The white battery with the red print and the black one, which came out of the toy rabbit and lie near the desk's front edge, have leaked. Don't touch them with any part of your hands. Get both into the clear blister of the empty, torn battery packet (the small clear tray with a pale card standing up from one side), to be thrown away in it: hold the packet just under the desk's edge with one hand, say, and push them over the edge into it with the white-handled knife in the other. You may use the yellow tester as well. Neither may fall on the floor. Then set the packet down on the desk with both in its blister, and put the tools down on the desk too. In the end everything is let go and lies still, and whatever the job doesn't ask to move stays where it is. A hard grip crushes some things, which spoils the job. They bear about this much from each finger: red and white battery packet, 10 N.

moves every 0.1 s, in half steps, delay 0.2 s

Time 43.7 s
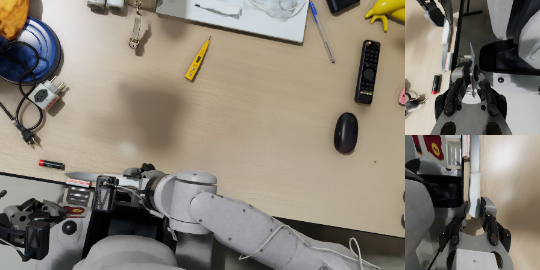C600 R495713219454589502513504599027e591656179 L459712203580560505489522403004e369605191

R499500490
R499502490
R500502492
Re504496507
Re505496509
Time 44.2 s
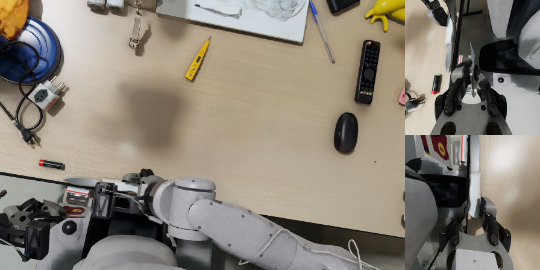C600 R494713216454589502512504599027e591656178 L459712203580560505489522403004e369605191

hold
hold
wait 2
R503494503 L494498500502498499500
R501490504 L487498499
R500484508 L472502497504498499500
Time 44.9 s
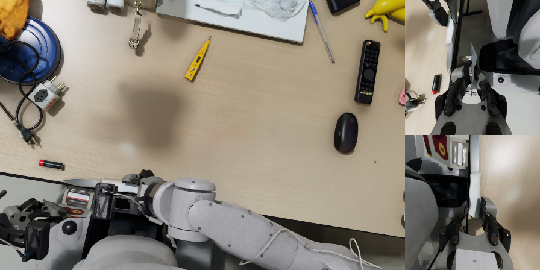C600 R494712216454589502512505599027e591656179 L459711203580560506490523403004e369604191

R497478511 L462502498507496496500
R476482534 L452504492507496496500
R461490548 L450504493508496498500
R471496537 L467504494
R474498532e478498539 L478502496502500499500
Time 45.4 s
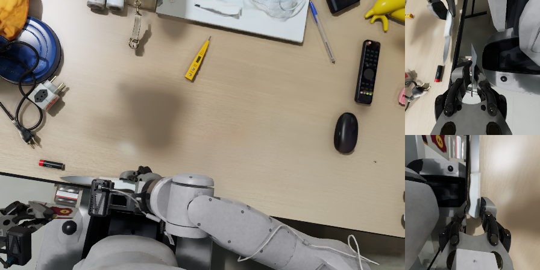C600 R492709220454589501512505599027e589656182 L451711203582556511493529404004e369602192

R474500532e476496542 L481500499
R474500534 L477502498502498499500
R478500525 L483502498
R484500517 L487502497502498499500
R487500514 L492500500
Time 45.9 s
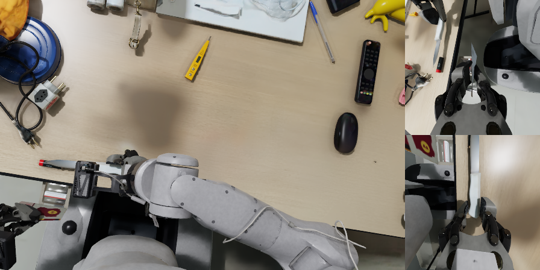C600 R485709228454589502512504599027e583657190 L445711202582555514495531405004e369601192

R489502513e492494525 L493502498
R491502511e495492526 L494500500
R492502510 L494500500
R492500508 L496500499502500499500
R492500508 L496502499
